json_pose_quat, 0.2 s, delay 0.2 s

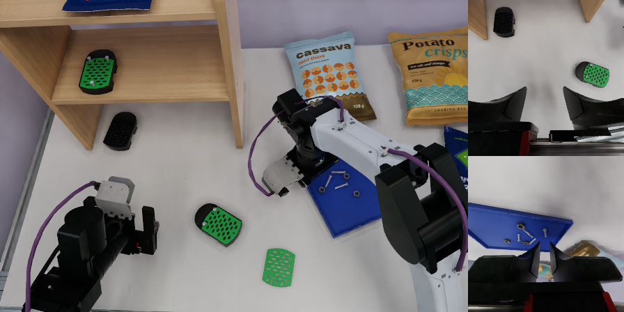R 391 -134 32, 8 -7 -99, 80 60 2, 20. L 233 260 87, 81 -14 -57, -17 -99 0, 82. Camera -14 -12 852, 46 9 -88, 4 -100 -8
{"right": {"position": [0.391, -0.134, 0.032], "rotation": [0.051, 0.450, 0.892, -0.012], "gripper": 0.020}, "left": {"position": [0.233, 0.260, 0.087], "rotation": [0.041, 0.884, -0.075, 0.459], "gripper": 0.082}}

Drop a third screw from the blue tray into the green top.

{"right": {"position": [0.381, -0.121, 0.027], "rotation": [0.046, 0.430, 0.902, -0.017], "gripper": 0.021}, "left": {"rotation": [0.041, 0.885, -0.075, 0.459]}}
